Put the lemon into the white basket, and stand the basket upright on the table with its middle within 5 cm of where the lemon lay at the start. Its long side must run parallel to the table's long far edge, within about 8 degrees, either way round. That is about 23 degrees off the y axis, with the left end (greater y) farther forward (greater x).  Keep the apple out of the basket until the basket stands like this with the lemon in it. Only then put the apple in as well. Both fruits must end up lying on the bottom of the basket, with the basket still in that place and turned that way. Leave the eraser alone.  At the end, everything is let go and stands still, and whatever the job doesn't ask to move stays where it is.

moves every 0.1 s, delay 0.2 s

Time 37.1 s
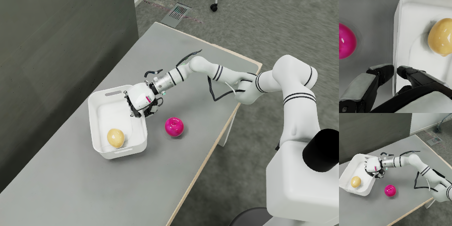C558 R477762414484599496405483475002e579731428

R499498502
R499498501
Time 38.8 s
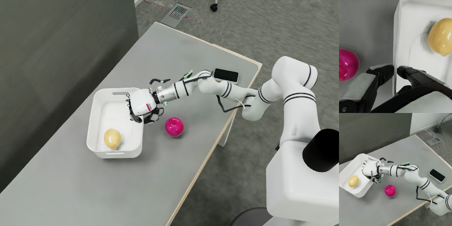C558 R479760405483599500401483500002e584739413

R504499477500512500500
R504499477500512501500
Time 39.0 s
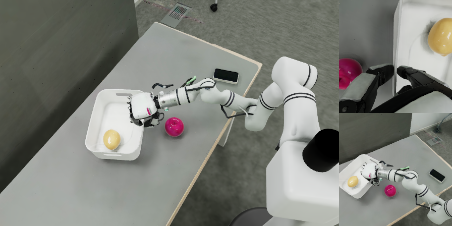C558 R479760402483599502402483508002e584740402

R504499473500512501500
R504498472500512501500
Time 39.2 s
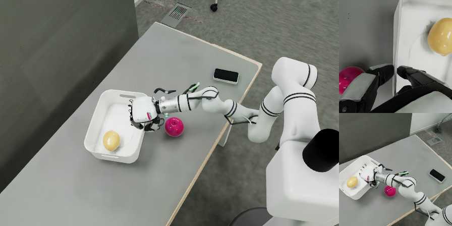C558 R480760398484599504403484517002e585740390

R504498471499511501500
R504499472499510501500
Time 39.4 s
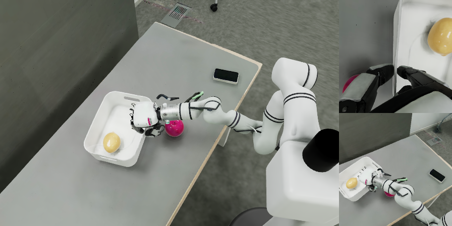C558 R481760393484599506405483526002e587738377

R503499476500507500500e510480467
R502499480500506500500e508491487
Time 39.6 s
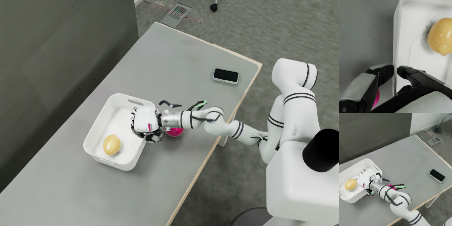C558 R482760387484599506407483534002e589733366

R502499482502504500500
R501498479502503501500
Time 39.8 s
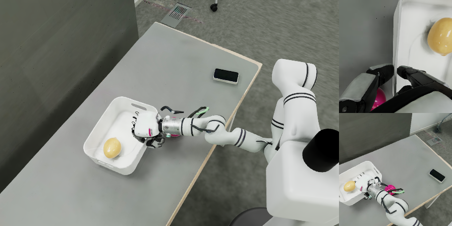C558 R483760383485599506410484540002e591729359

R502498478501503501500
R503498477502503500500
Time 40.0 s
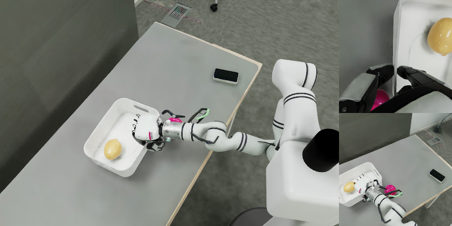C558 R483760380485599506411484543002e592728358

R504501473502503500500e502502503
R504503471502502499500e501502503
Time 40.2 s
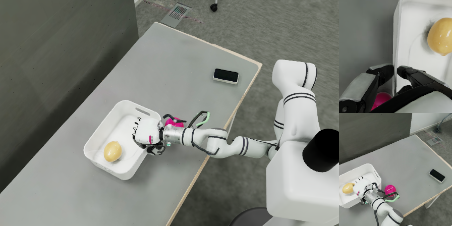C558 R483760376485599507413483546002e593728358

R504516480
R502525489502500500500
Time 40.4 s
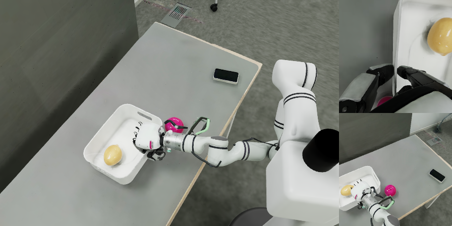C558 R484761371485599507414484549002e594729358

R501524497e497515522
R501517498e494515523
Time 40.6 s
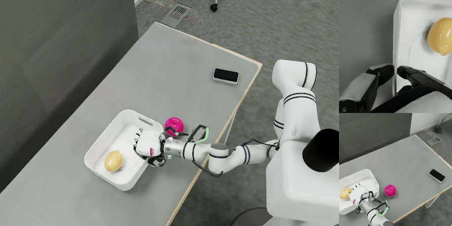C558 R484764367485599507415484550002e594730360

R499509499
R501510499
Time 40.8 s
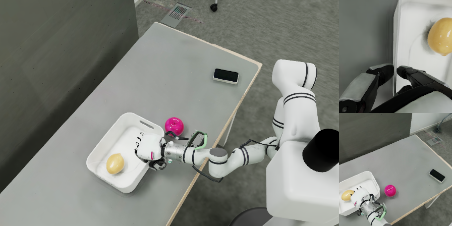C558 R485769367486599508415484550002e593732364

R501507499
R501503500e497504508
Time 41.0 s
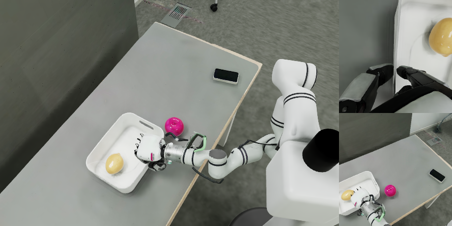C558 R484771367485599508415483549002e592734367

Re497503507
hold
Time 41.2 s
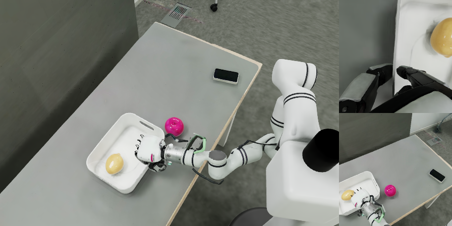C558 R485772367485599508414483549002e592734368

hold
hold
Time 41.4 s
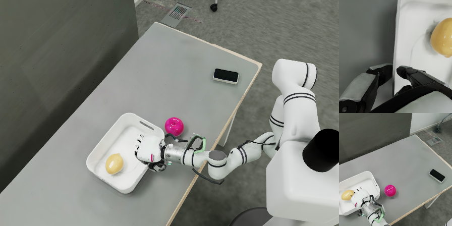C558 R485772367485599508414483549002e592735369

R501500500500500500540
R501500500500500500540
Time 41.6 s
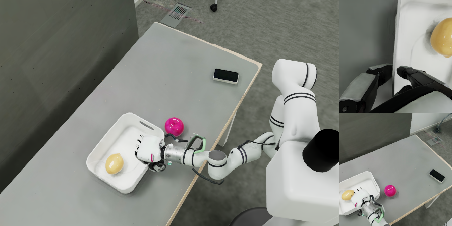C558 R485772367485599509414483549002e592735369

R501500499500500500540
R501501500500500500530
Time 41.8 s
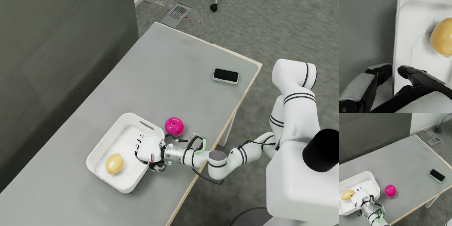C558 R485772367485599509415483549014e592735369

R500501500500500500521
R500501500500500500514
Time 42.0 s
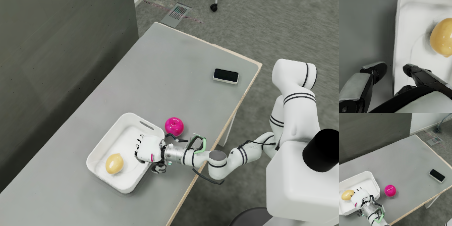C558 R485772367485598509415483549033e592735369

R500500500500500500509
R500500500500500500506
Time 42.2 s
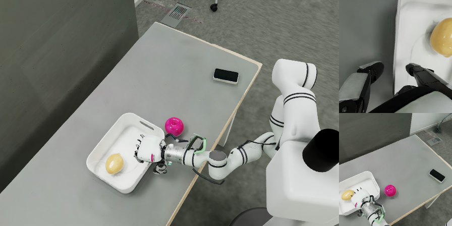C558 R485772367485598509415483549042e592735369

R500500500500500500505
hold
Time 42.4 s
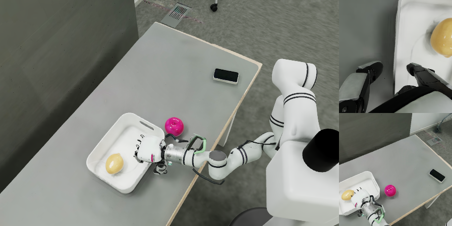C558 R485772367485599509415483549045e592735369

hold
R502489499
R503478498
R504460495
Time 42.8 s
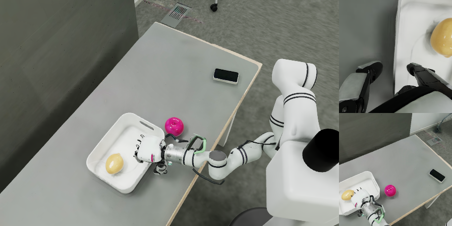C558 R485772367485599509414483549046e592735368

R506451496e490497498
R507461506496497500500e489506514
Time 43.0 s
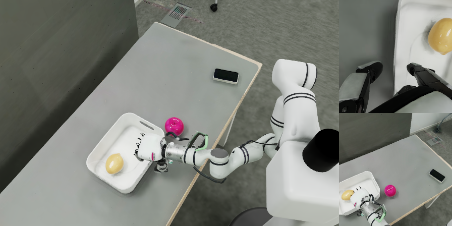C558 R486766367486598510414483548046e592734367

R508476518497494499500
R509487525495494498512
